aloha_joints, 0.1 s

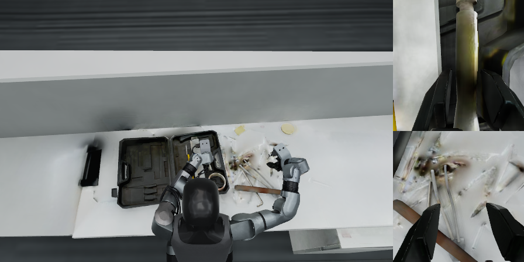R joints -47 -75 1 23 9 52 84, 311 -334 166, 46 30 -84, 50 -87 -4, 51. L joints -79 0 -24 52 -86 42 62, 381 -34 36, 43 -9 -90, 11 -98 15, 31. Camera -117 32 1144, 51 0 -86, 2 -100 2
[-1.371, -0.004, -0.427, 0.913, -1.503, 0.726, 1.083, 0.38, -0.818, -1.310, 0.020, 0.409, 0.156, 0.900, 1.462, 0.62]

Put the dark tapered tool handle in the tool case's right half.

[-1.383, 0.008, -0.392, 0.842, -1.547, 0.766, 1.176, 0.37, -0.794, -1.311, 0.021, 0.435, 0.158, 0.800, 1.492, 0.61]
